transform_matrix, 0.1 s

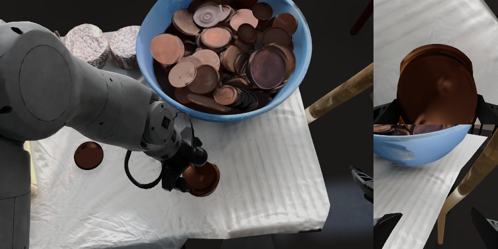R 251 -400 161, 73 32 -60, 39 -92 -2, 82. L 296 -52 38, -20 -38 -91, -89 45 1, 71. Camera 98 -4 812, 39 -5 -92, -13 -99 0
right matrix: 0.564 0.387 0.729 0.251 0.217 -0.922 0.321 -0.400 0.796 -0.022 -0.604 0.161; gripper: 0.082
left matrix: -0.408 -0.891 -0.197 0.296 -0.808 0.453 -0.377 -0.052 0.425 0.006 -0.905 0.038; gripper: 0.071

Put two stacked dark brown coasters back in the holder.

left matrix: -0.408 -0.892 -0.196 0.296 -0.809 0.452 -0.376 -0.052 0.424 0.005 -0.905 0.038; gripper: 0.082
